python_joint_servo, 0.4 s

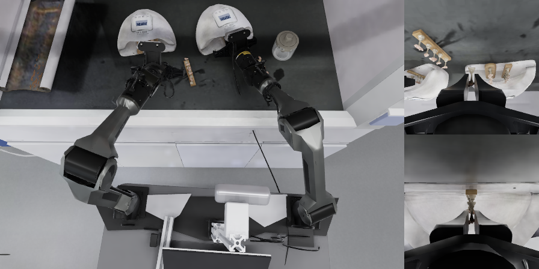R joints 25 137 -101 -1 -14 2, 611 -18 47, 87 40 -27, -41 91 0, 7. L joints -17 94 -69 21 32 -32, 433 201 99, 67 -1 -74, 2 100 0, 9. Camera -44 40 852, 31 2 -95, 5 -100 0
right.servo_j([0.443, 2.386, -1.769, -0.015, -0.238, 0.031])
right.gripper.move(0.007)
left.servo_j([-0.304, 1.635, -1.207, 0.373, 0.554, -0.551])
left.gripper.move(0.009)

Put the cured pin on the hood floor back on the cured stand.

right.servo_j([0.441, 2.395, -1.771, -0.033, -0.249, 0.048])
right.gripper.move(0.002)
left.gripper.move(0.008)
